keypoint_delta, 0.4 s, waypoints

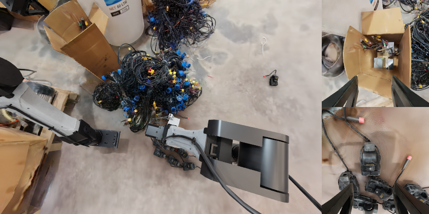R 17 658 -5, 1 100 0, 96 -1 -28, 58. L -432 273 433, 15 85 51, 67 29 -68, 50. Camera 738, -4 97 24, 100 4 0

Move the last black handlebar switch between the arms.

R655480567511501511504499519 L500500500503502497497499503
